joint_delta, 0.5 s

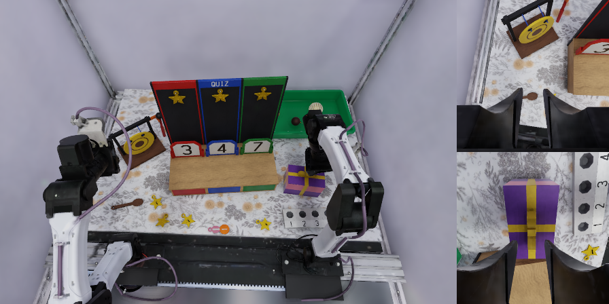R joints 5 98 86 -84 21 101, 294 -306 158, -4 -36 -93, -100 9 1, 37. L joints 7 49 71 -58 -1 -1, 226 339 303, 81 12 -58, 14 -99 -1, 28. Camera -148 -20 999, 51 1 -86, 4 -100 1

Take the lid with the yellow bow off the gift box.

R500495434564503499501 L498500500501500500501
